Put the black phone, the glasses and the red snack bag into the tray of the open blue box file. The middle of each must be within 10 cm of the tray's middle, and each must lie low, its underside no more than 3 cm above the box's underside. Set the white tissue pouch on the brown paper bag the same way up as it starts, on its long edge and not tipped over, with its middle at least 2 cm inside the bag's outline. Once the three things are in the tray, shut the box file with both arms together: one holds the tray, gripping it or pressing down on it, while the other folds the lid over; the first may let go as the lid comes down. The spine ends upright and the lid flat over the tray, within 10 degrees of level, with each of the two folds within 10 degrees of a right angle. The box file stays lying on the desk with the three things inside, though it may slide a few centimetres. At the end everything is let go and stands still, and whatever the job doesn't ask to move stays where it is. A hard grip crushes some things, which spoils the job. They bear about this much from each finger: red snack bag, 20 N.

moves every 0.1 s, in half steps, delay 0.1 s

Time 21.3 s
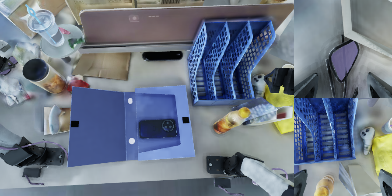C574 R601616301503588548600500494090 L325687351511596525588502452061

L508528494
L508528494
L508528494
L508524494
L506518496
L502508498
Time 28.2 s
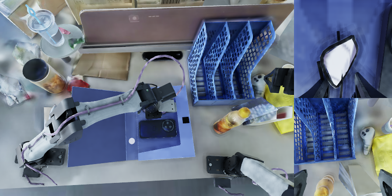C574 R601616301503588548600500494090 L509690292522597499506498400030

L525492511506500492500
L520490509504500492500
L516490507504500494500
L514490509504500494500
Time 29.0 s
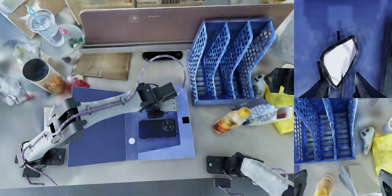C574 R601616301503588548600500494090 L511690292524597500506499400030

L510492507
L510490507
L510490507
L510490507
L510490507
L510490507
L508490508
L506492506
L504496502
L502496502
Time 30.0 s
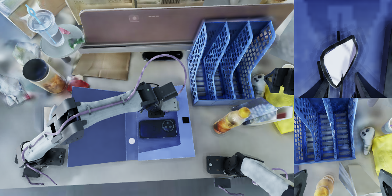C574 R601616301503588548600500494090 L512689293525597502506500400030

L502496502
L502498502
L504496502
L502496502
L502496502
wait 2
L502498500500500498527
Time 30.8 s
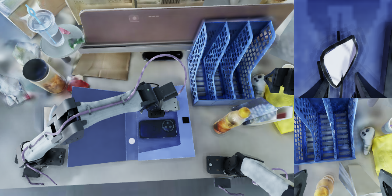C574 R601616301503588548600500494090 L512689293526597502506500400030

L502498500500500498527
L502498500500500498517
hold
hold
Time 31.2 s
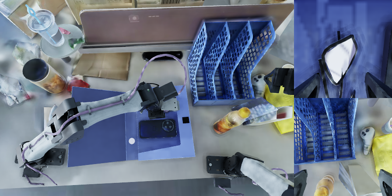C574 R601616301503588548600500494090 L512689293526597502506500400056

hold
hold
hold
L490474497
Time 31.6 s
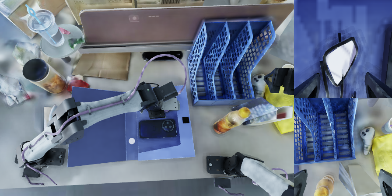C574 R601616301503588548600500494090 L513689293527596502506500400056

L482450495498498500500
L451412489500484500500
L423374482500472496500
L395356481504458492500
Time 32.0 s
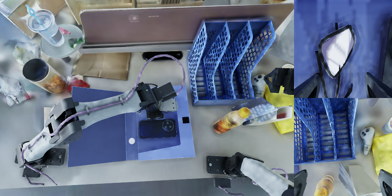C574 R601616301503588548600500494090 L506685291522597501511498401056

L385356486505448488500
L372384495505438490500
L364410501504432494500
L356426509504426496500
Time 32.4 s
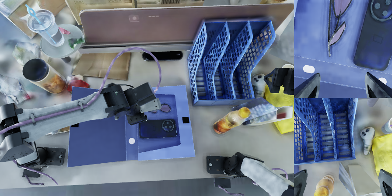C574 R601616301503588548600500494090 L485666285525597507536498407056

L352428512504422498500
L346430512502420498500
L342436512502418500500
L332448509500420504500
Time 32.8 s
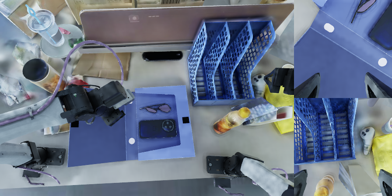C574 R601616301503588548600500494090 L462656286523596517568497427056

L328458505498420506500
L322472499498424508500
L319480493498426508500
L319498485498430508500
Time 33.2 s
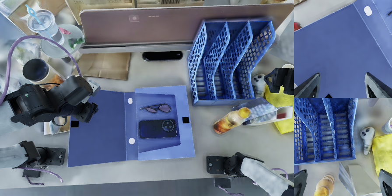C574 R601616301503588548600500494090 L441650287516596523589496454056

L323510479498434508500
L334534473500442508500
L346552470500450508500
L372578467500462506500
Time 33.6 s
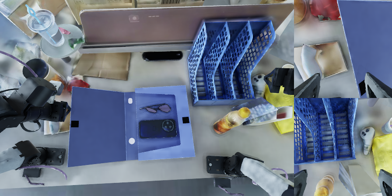C574 R601616301503588548600500494090 L414653285507596526599496488056

L396592467502472506500
L431582474502488504500
L455560486506500502500
L480526503508506500500
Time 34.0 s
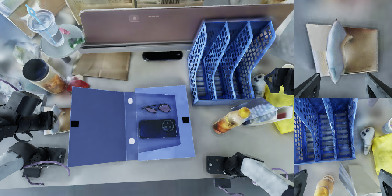C574 R601616301503588548600500494090 L396670277499597524600499507056

L494506508508508500500
L502496508506508500500
L500496506504504500500
hold
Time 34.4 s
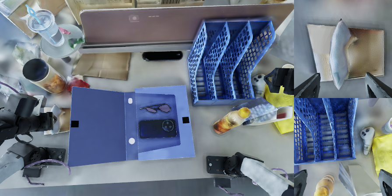C574 R601616301503588548600500494090 L395671278500596526600498505056

hold
hold
hold
hold
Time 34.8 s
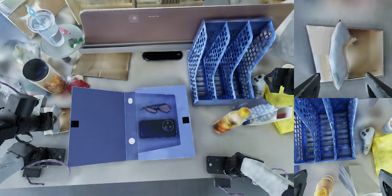C574 R601616301503588548600500494090 L395671278500596527600498505056

hold
hold
hold
hold
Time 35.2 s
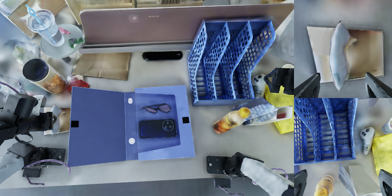C574 R601616301503588548600500494090 L395670278500596527600498504056

L496520498500502502500
L492538498500504502500
L492556500500506502500
L496558506502508500500
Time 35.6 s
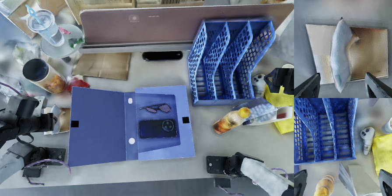C574 R601616301503588548600500494090 L394674277499597526600500504056

L505550514504510498500
L507542518506510498500
L509530520506508498500
L509524516504506498500
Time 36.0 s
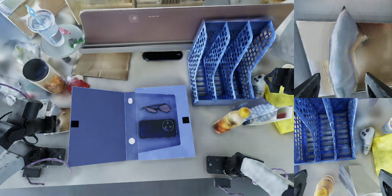C574 R601616301503588548600500494090 L393683277500596526600500500056

L507514514504504498500
L507506510
L504502506
L504502504
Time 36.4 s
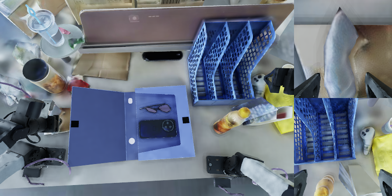C574 R601616301503588548600500494090 L394685278500596527600500498056

L502504502
L502504502
L502504500
L502504498
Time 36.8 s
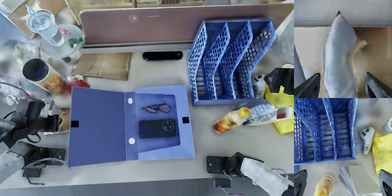C574 R601616301503588548600500494090 L394685279501596527600500498056

L502504498
L502504498
L502504498
L502504498
L502504498
L502504498
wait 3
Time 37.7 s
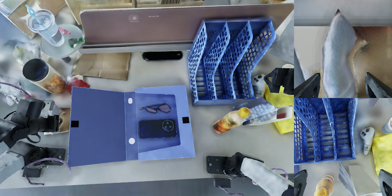C574 R601616301503588548600500494090 L394685279501596527600500498056

hold
hold
L500500500500500500460
L500500500500500500460
L500500500500500500471
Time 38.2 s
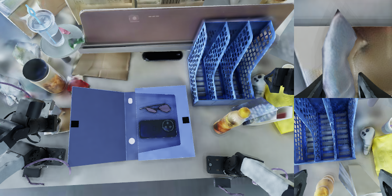C574 R601616301503588548600500494090 L394685279501596527600499498019

L500500500500500500490
L500500500500500500492
L500500500500500500492
L500500500500500500492
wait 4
L500476508
L499452516
L508406532506510498490
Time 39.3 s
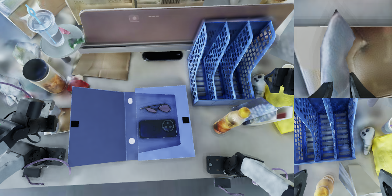C574 R601616301503588548600500494090 L394684279501597526600499498017

L518368545514518497490
L539354548514528497490
L554356541510534497490
L574378546504540500490
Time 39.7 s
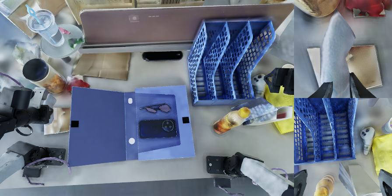C574 R601616301503588548600500494090 L398665288505593535600498491017

L585394556500542502490
L596420573498544504490
L601434587498546504490
L609456594500548504490
